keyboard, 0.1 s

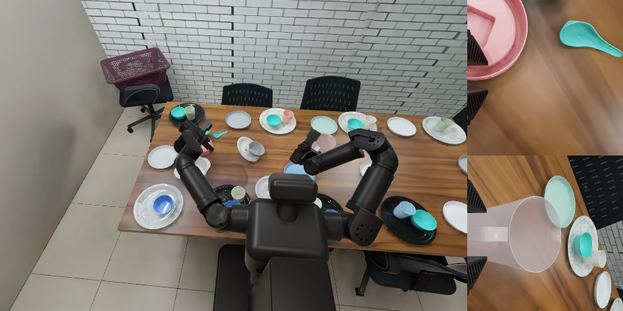R 454 962 762, 54 61 57, 72 0 -69, 49. L -156 1150 923, 22 94 26, 76 0 -65, 27. Camera 1187, 0 80 60, 100 0 0

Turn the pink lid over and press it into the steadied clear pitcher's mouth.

L> x27
